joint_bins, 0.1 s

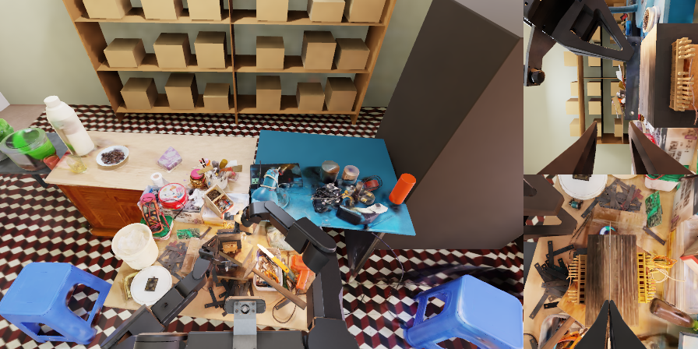R joints -68 8 72 -52 -61 53 54, 519 66 298, -4 54 -84, 100 6 0, 1. L joints 14 -35 -41 105 -54 -1 -25, 469 147 311, 96 -29 0, 0 0 -100, 31. Camera -96 -25 1340, 68 -2 -73, -1 -100 2

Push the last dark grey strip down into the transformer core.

128 128 128 128 128 128 128 0 128 128 128 128 128 128 128 80
